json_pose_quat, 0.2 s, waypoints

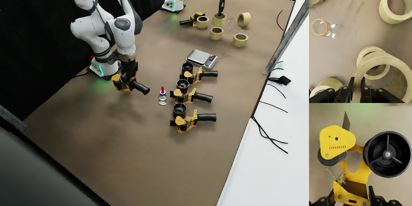R 316 -635 151, -8 0 -100, -9 100 0, 59. L 504 277 174, 0 -1 -100, 35 -94 0, 16. Camera 851 -1134 867, -37 48 -80, 84 54 -6
{"right": {"position": [0.316, -0.635, 0.151], "rotation": [0.039, 0.047, -0.998, 0.000], "gripper": 0.059}, "left": {"position": [0.504, 0.277, 0.174], "rotation": [0.003, 0.984, 0.178, -0.002], "gripper": 0.016}}

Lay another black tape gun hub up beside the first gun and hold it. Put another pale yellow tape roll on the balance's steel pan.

{"right": {"position": [0.306, -0.483, 0.163], "rotation": [0.033, 0.441, -0.897, 0.016], "gripper": 0.019}, "left": {"position": [0.502, 0.120, 0.171], "rotation": [0.000, 0.985, 0.172, -0.002], "gripper": 0.001}}
